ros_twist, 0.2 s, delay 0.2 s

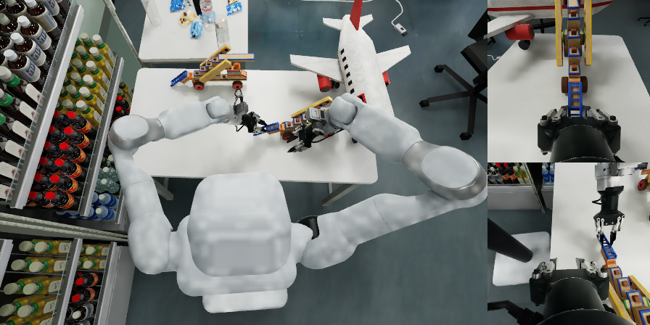R 369 -219 206, -2 46 -89, 99 -9 -7, 41. L 518 -155 68, 1 -70 -72, -100 -1 -1, 31. Camera -27 -25 1216, 32 -1 -95, -6 -100 -1

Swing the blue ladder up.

right_twist: {linear: {x: 0.000, y: 0.000, z: 0.000}, angular: {x: 0.00, y: 0.00, z: 0.00}}
right_gripper: {position: 0.042}
left_twist: {linear: {x: 0.000, y: 0.001, z: -0.028}, angular: {x: -0.43, y: 0.00, z: 0.04}}
left_gripper: {position: 0.024}
